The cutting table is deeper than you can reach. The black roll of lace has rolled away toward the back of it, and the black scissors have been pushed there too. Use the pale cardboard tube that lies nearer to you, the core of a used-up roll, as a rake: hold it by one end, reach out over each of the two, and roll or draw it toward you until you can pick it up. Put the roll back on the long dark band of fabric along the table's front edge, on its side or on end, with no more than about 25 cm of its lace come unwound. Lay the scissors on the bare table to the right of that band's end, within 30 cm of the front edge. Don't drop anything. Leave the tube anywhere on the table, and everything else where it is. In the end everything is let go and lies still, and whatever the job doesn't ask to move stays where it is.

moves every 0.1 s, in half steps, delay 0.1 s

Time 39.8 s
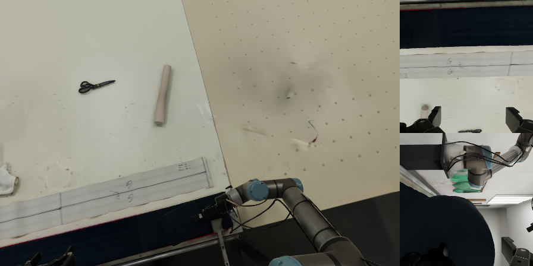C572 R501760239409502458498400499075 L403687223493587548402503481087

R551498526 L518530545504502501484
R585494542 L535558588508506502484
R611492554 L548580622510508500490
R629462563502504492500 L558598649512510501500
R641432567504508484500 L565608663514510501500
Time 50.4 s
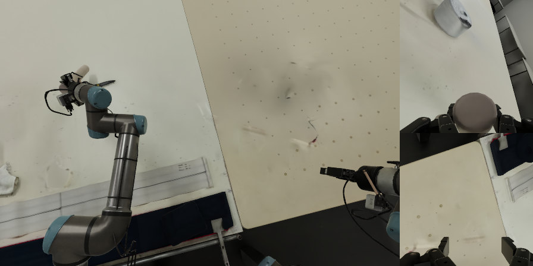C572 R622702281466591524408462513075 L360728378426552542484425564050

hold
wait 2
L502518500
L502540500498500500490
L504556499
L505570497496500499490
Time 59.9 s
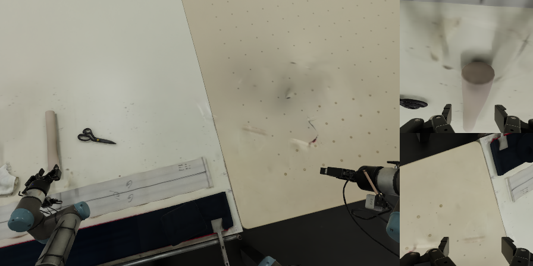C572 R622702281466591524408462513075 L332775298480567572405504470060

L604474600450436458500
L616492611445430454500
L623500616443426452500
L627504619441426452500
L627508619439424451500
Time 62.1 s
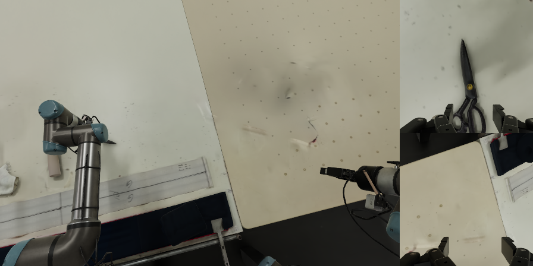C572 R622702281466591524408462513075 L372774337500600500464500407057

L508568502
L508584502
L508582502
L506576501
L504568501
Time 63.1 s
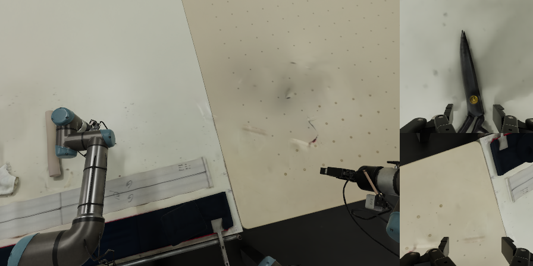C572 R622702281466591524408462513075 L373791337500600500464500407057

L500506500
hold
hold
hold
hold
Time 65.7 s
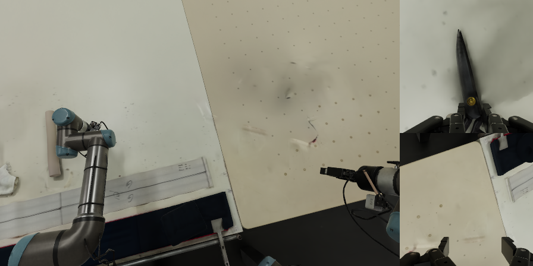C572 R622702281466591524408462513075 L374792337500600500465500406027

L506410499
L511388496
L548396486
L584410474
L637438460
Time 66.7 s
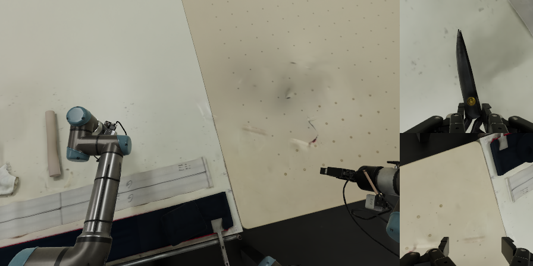C572 R622702281466591524408462513075 L402773329500600500465500406027

L736502427
L736502427
L738502427
L738502427
L738504427
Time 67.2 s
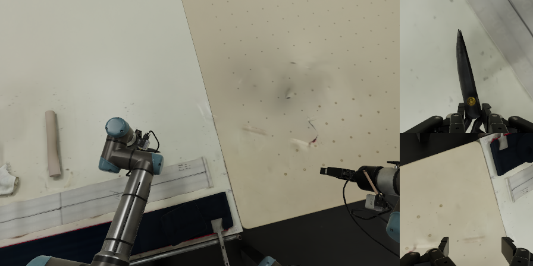C572 R622702281466591524408462513075 L438773319500600500465500406027

L736504427
L736504427
L736502427
L736502427
L738502427
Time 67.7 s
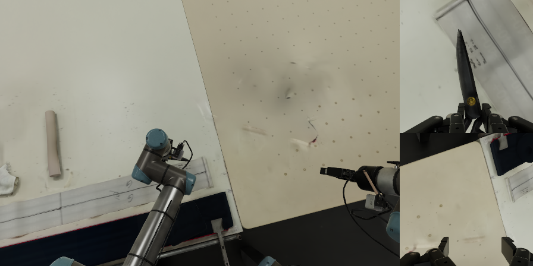C572 R622702281466591524408462513075 L474773308500600500465500406027

L738502427
L738504427
L738504429
L736506429
L738506429
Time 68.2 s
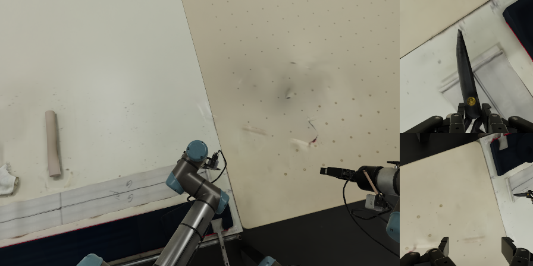C572 R622702281466591524408462513075 L510772298500600500465500406027

L738506429
L738506427
L738506427
L738506427
L738506427
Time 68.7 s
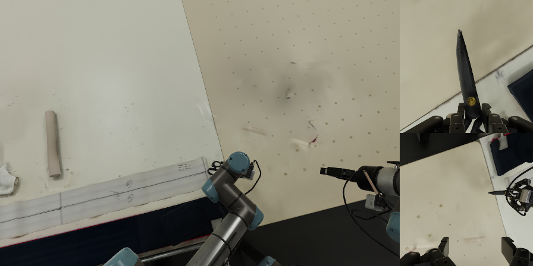C572 R622702281466591524408462513075 L546772288500600500465500406027

L717512433
L696518440
L648528454
L607536465
L569548477
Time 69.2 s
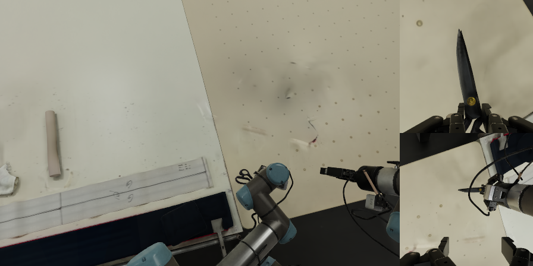C572 R622702281466591524408462513075 L577773279500600500465500406027

L542556485
L525566491
L513572497
L506576499
L500578498
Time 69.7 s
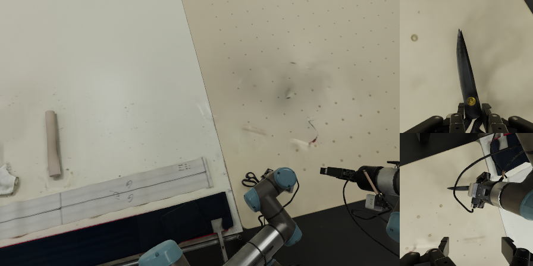C572 R622702281466591524408462513075 L584781277500600500465500406027

L498562498
L498544498
L498528500
L498518500
L498514500
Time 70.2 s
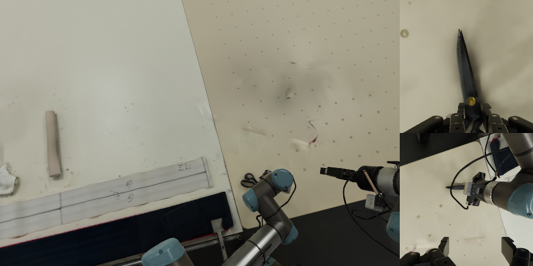C572 R622702281466591524408462513075 L584788277500600500465500406027

L498512500
L498510500
L498506500
hold
hold
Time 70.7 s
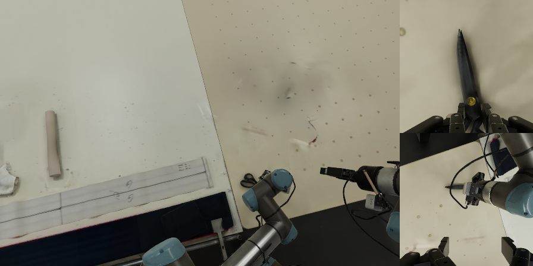C572 R622702281466591524408462513075 L584790276500600500465500406027

hold
hold
hold
L500498500500500500525
L500498500500500500525
L500498500500500500525
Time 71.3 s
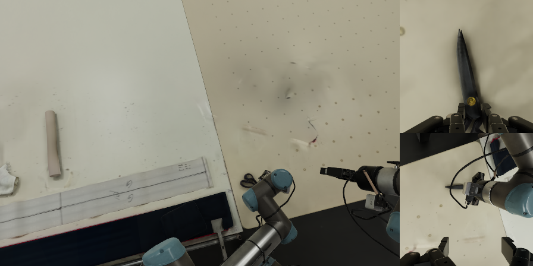C572 R622702281466591524408462513075 L584790276500600500465500406027

L500498500500500500525
L500498500500500500518
hold
hold
hold
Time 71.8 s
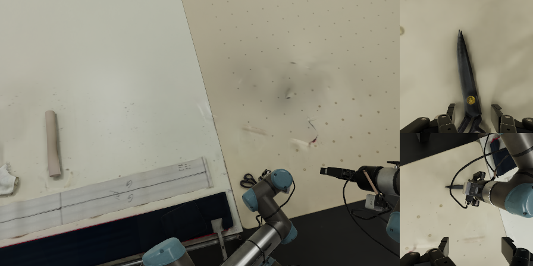C572 R622702281466591524408462513075 L584790276500600500465500406052

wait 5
L500470500
L500438500
L500386500
L500344500
L500342500
L498352500
L498394498
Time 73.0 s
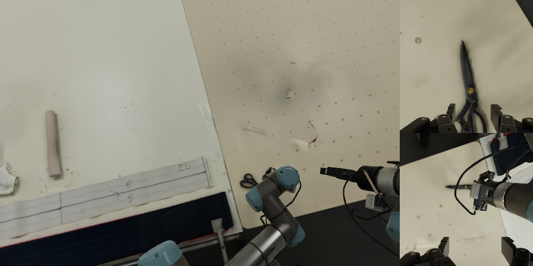C572 R622702281466591524408462513075 L584773277500600500465500406052

L498434498
L498464500
L500482500
L500492500
hold
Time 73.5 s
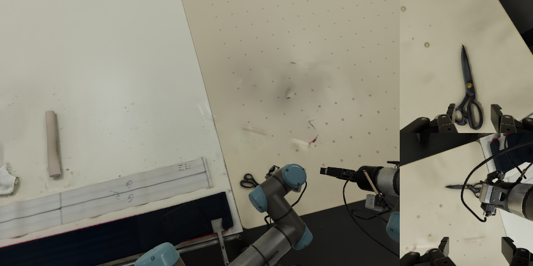C572 R622702281466591524408462513075 L584762276500600500465500406052

hold
hold
hold
hold
hold
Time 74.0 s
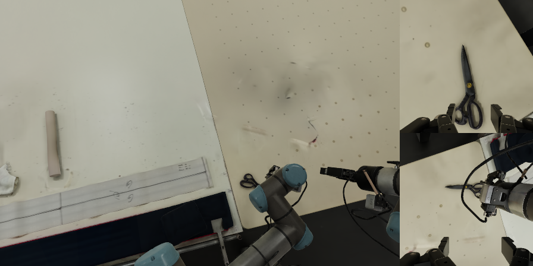C572 R622702281466591524408462513075 L584762276500600500465500406052

hold
hold
hold
hold
hold
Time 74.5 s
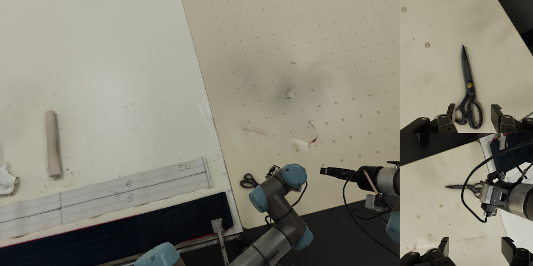C572 R622702281466591524408462513075 L584762276500600500465500406052

hold
hold
hold
hold
hold
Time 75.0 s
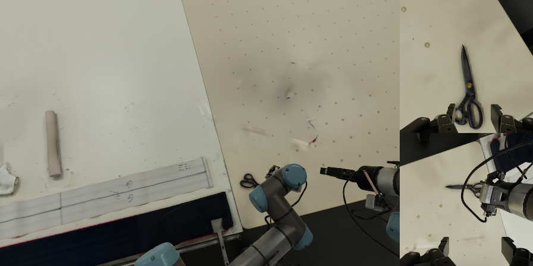C572 R622702281466591524408462513075 L584762276500600500465500406052

done
